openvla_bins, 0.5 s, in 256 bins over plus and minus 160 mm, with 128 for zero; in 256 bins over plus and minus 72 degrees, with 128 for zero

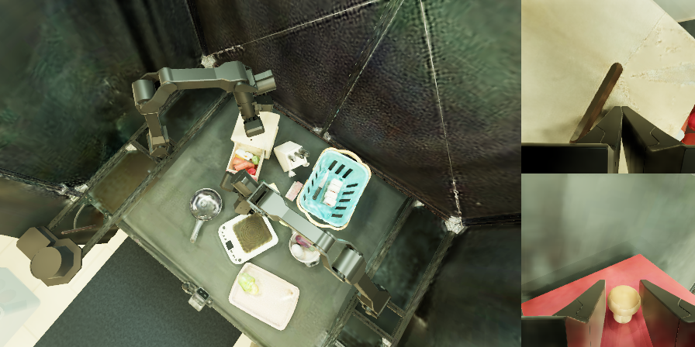R -74 35 938, -41 -22 89, -81 -35 -46, 20. L -23 -162 921, 20 54 82, 22 79 -58, 0. Camera 971, 0 -26 -96

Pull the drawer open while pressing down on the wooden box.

135 132 110 128 127 129 113 126 122 109 128 127 127 0
